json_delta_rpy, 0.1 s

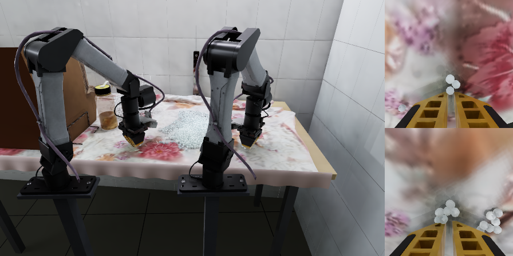R 198 -386 14, 0 0 -100, 78 -62 0, 5. L 217 46 15, 1 0 -100, -65 -76 -1, 5. Camera -543 -160 488, 88 -2 -47, -2 -100 0

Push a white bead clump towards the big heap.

{"right": {"position": {"x": 5.9, "y": 9.3, "z": -0.1}, "rotation": {"roll": 0.0, "pitch": 0.0, "yaw": 2.4}, "grip": 0.05}, "left": {"position": {"x": 9.9, "y": -8.5, "z": -0.1}}}
